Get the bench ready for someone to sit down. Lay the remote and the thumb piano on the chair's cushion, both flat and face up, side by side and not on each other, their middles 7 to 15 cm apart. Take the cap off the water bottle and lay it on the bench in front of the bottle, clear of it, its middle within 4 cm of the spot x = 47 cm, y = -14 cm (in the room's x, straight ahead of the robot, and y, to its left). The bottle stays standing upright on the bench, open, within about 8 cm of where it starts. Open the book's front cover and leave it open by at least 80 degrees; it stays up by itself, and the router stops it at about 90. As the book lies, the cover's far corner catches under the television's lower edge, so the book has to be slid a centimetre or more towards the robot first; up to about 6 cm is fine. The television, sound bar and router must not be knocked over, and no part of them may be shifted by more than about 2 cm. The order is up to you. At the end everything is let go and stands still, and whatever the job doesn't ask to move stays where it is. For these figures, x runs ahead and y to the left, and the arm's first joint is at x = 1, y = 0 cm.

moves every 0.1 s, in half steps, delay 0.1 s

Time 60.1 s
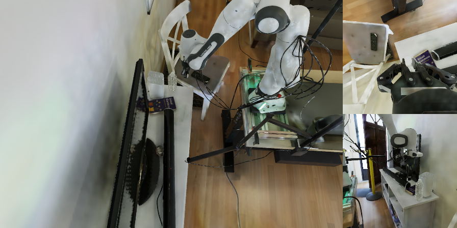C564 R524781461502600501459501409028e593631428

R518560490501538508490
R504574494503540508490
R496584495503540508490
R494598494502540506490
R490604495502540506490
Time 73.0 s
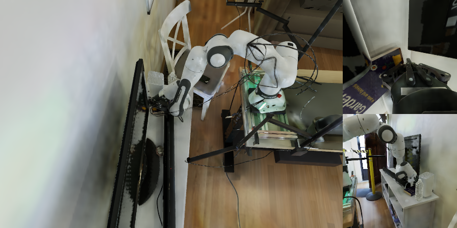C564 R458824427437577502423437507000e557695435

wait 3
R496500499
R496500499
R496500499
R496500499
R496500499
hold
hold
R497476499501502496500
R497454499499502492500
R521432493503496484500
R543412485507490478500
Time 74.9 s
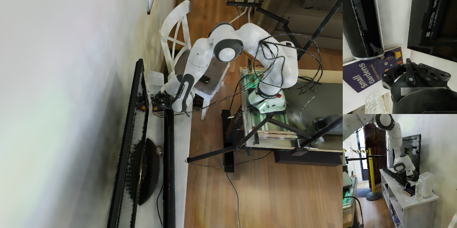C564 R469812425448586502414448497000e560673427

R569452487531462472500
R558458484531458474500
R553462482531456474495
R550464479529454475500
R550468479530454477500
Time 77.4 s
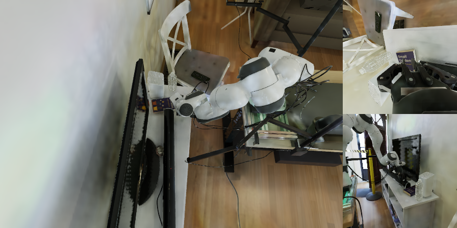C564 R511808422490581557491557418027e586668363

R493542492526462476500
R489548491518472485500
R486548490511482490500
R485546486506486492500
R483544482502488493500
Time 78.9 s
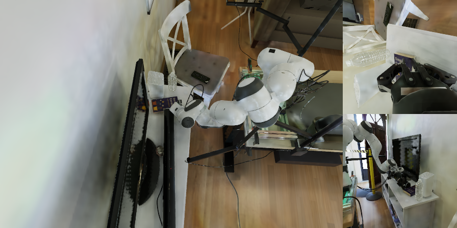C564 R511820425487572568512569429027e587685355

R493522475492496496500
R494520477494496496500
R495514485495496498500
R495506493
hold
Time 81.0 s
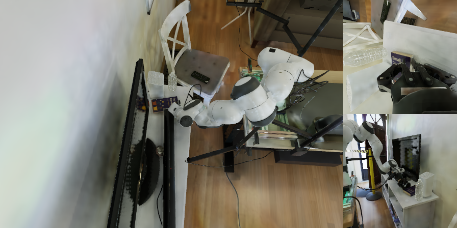C564 R509824425488575565514566427027e584686357

R503460508
R505458507
R506464506
R506468506
R508472506
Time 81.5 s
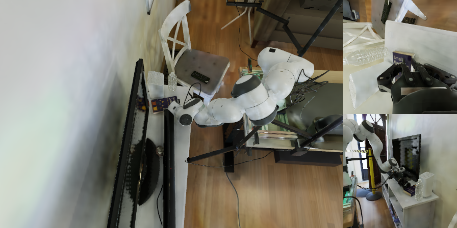C564 R508821425488575565514566426027e584684357

R508476506
R508476506
R508478506
R508480504
R505484502
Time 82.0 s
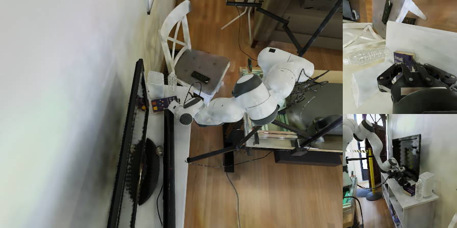C564 R509819426487575565514566426027e585683357

R504492501
hold
hold
R497502497
R497502497
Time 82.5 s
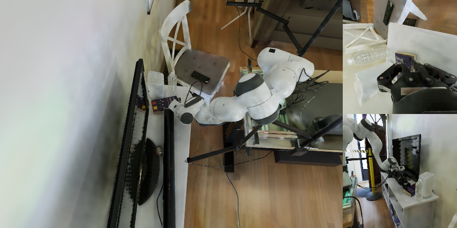C564 R510817426488575566514567427027e586681357

R497502497
R497502497
R497502497
R497502497
R497502497
R497502499
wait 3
R501506497502494499500
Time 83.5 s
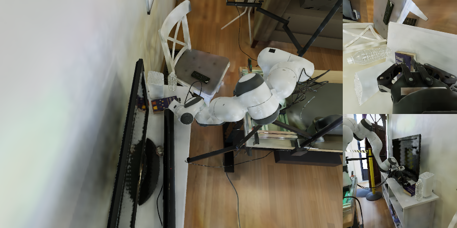C564 R509817426487575565514567427027e586681357

R500508494502488499500
R500514494500488500500
R501522497500492500500
R504522505500494500500
R502520512
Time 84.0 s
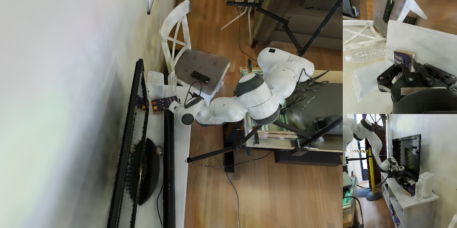C564 R509818425485575565517566427027e586681357

R499516515
R498512518
R498508518
R496504518
R498500518
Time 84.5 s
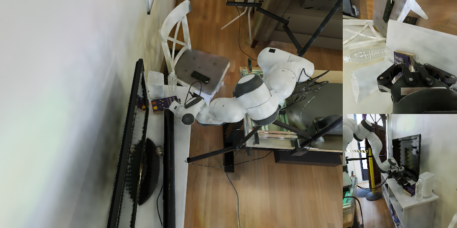C564 R509819426485575565517567428027e586683357

R497496516
R497488516
R497482516
R498470518
R500462519
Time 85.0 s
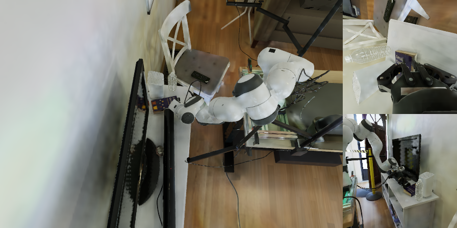C564 R508818427485574565517567428027e585682357

R495452523
R492444526495496498500
R488442532488496496500
R487442536483496493500
R485448541478496493494
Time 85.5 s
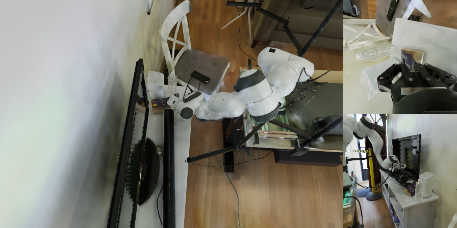C564 R505811431484575565517566427027e584677360

R482452544476496491494
R482460546476496491491
R483468544476496491500
R489478536477496493494
R492486532477496493500
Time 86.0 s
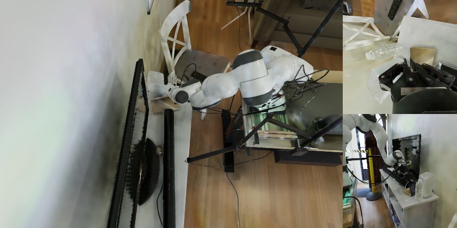C564 R501803442487581556518558421017e578666373

R496490525482496496500
R496494520488494496500
R498498511492494496500
R499502504495494498500
R499504498495494498500
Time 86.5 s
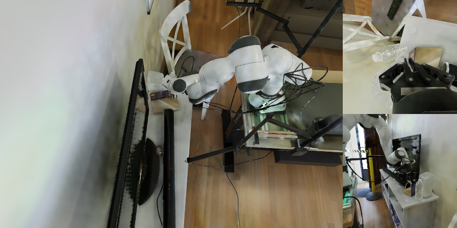C564 R500800448488585551519552417015e574660383

R501506496495494498500
R501504496495494498500
R499504496495494498500
R502490487496496499500
R502476476496496499500
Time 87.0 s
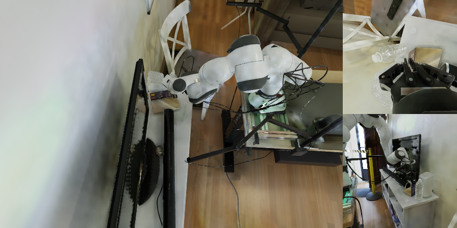C564 R500801448488586550519551416015e574660384

R508462468
R514454461
R523450462501498496523
R527448467502498495523
R527448469502498495540
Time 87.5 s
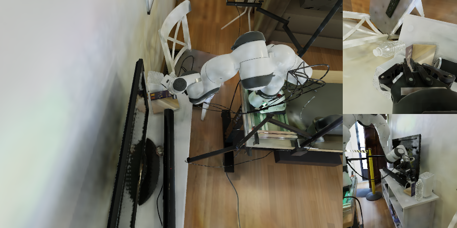C564 R498795442486587548520550416022e578655383

R529450473501500496536
R528452476501500496540
R528452476501502497540
R524464483501502497534
R522476490501502497525
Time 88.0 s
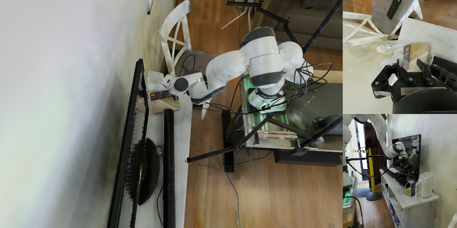C564 R500787437486587548521550416067e583649382

R518486498501502497516
R516492503503502497507
R514492504
R511492502
R509494501
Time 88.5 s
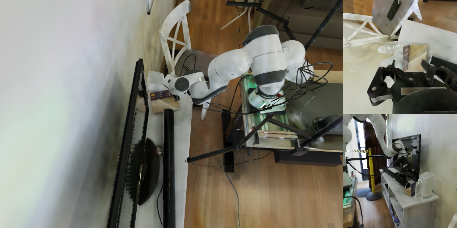C564 R501786436487587548522550416088e585647382

R506496500
R504498499
hold
hold
hold
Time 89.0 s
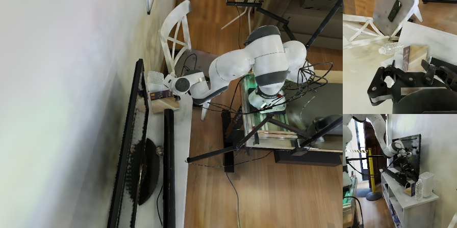C564 R502785436488586549522550416088e586647381

hold
R494506489e496502501
R479520463494500502500e487512500
R457542418489498504500e475524500
R434570364482496504500e460542501
R419596316474498505500e442560503
R415614280467502503500e430578505
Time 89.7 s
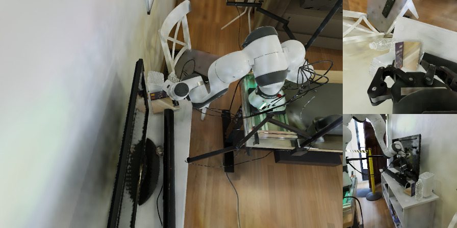C564 R498789423486589543522546414088e585648381

R417624256461506503500e420592509
R439602324470508500500e434580506
R447598315466512499500e434586510
R451588303459516497500e434586517
R452574275450520496500e435588525
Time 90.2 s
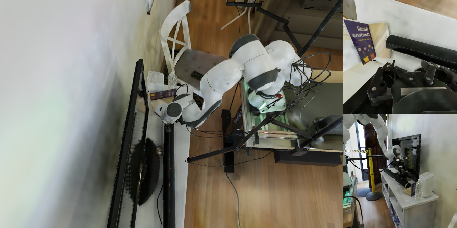C564 R488802383483596524521527406088e577657383

R453556279450522496500e439584525
R459542315456520494500e447578523
R467538374466518495500e457566517
R479540433479514495500e466554512
R488544472487510494500
